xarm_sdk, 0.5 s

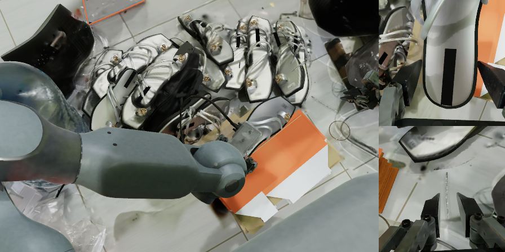R 301 -603 113, 52 27 -81, 45 -89 -1, 21. L 276 -167 298, 20 -39 -90, -93 -35 -5, 66. Camera 121 60 1191, 29 -16 -94, -48 -88 0
right.set_servo_cartesian([300.7, -603.5, 113.3, -179.5, -36.0, 26.7])
right.set_gripper_position(175)
left.set_servo_cartesian([276.3, -166.6, 297.8, -176.7, -25.8, -70.9])
left.set_gripper_position(551)

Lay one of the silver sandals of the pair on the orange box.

right.set_servo_cartesian([301.0, -603.4, 113.3, -179.4, -36.1, 26.7])
right.set_gripper_position(187)
left.set_servo_cartesian([267.1, -179.9, 256.6, -177.5, -26.7, -70.6])
left.set_gripper_position(348)
